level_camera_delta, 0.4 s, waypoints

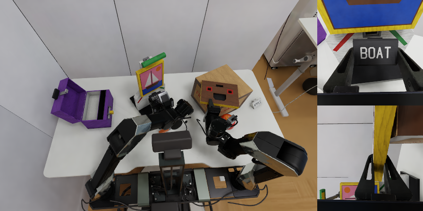R 222 652 410, 8 3 100, -1 100 -3, 16. L -25 695 464, -46 21 86, 88 0 47, 66. Camera 829, -2 86 52, 100 2 0

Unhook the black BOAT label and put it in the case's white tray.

R500502500500499500524 L448485446481522517459
